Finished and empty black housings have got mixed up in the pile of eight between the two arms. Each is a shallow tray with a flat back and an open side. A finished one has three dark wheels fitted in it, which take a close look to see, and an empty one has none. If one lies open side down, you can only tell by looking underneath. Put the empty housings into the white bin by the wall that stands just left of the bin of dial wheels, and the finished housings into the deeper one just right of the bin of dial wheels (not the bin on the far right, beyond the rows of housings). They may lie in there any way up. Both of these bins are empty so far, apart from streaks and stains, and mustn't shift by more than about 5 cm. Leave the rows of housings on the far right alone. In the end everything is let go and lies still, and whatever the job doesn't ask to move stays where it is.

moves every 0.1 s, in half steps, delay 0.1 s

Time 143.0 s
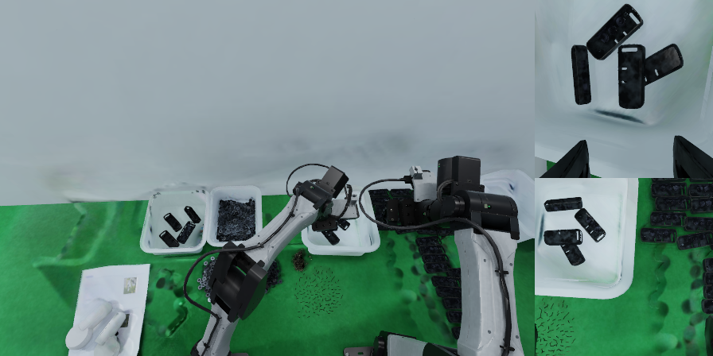C551 R585647335498587549600500504098 L543683353529590533510531406049

L470470474
L476474480
L479474484
L481472486
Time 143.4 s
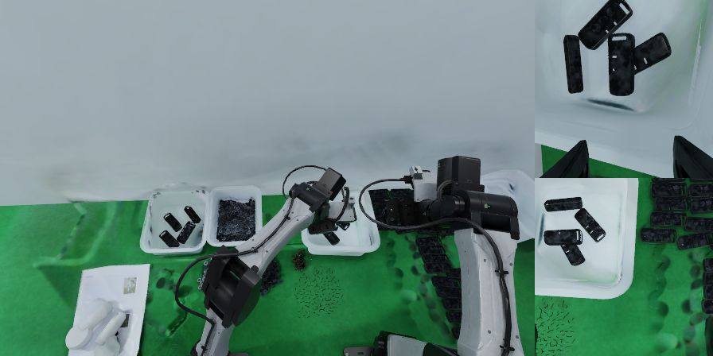C551 R585647335498587549600500504098 L542683351528591532510530405049

L483470487
L483468487
L483468487
L483468487
L483470487
L483468487
L485472491
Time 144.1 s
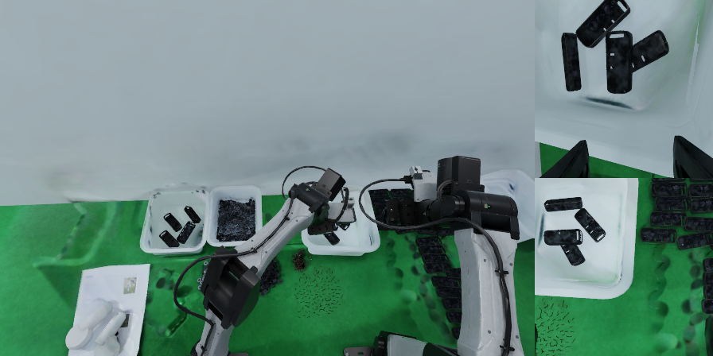C551 R585647335498587549600500504098 L541682350528591532510530405049

L487480493
L487484493
L489484493
L489484493
L487484493
L487484493
L487484493
L489484493
L489482493
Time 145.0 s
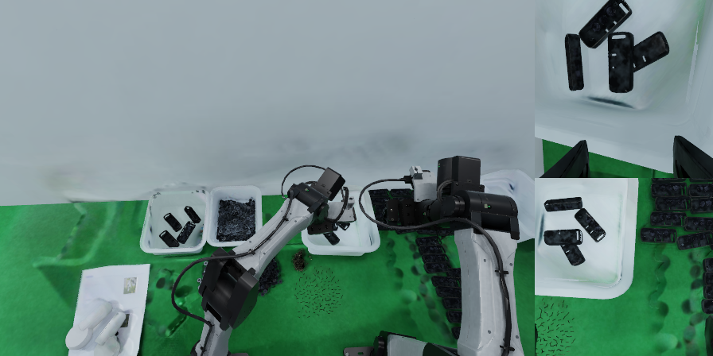C551 R585647335498587549600500504098 L541681350528590532510531405049

L490484495
L490486495
L490488495
L490488497
L492488497
L492488495
L492488497
L492488497
L492488497
L492488497
L492488497
L492488497
L494488496
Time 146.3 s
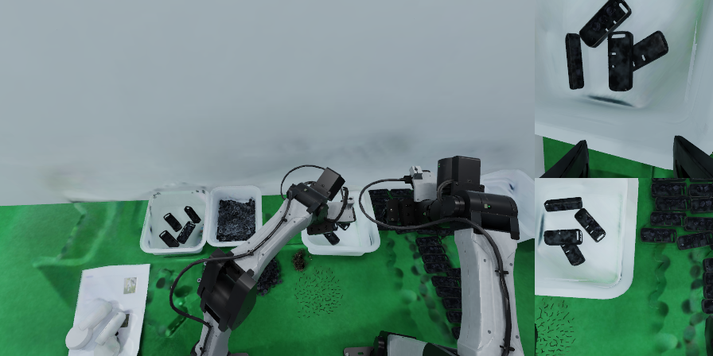C551 R585647335498587549600500504098 L540680350529590533510531406049

L496492496
hold
hold
hold
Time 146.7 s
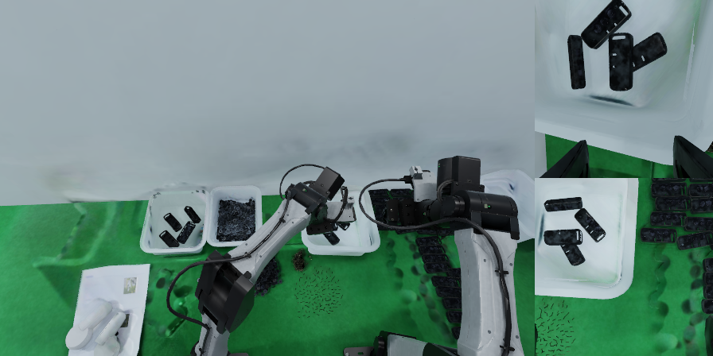C551 R585647335498587549600500504098 L540679349530590533510532406049

hold
hold
hold
hold
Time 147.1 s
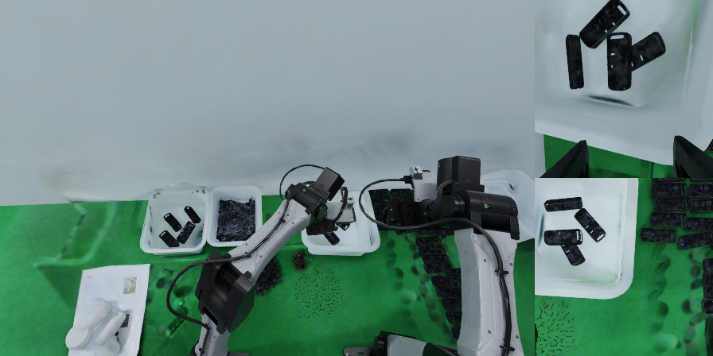C551 R585647335498587549600500504098 L540679349530590533510531405049

done
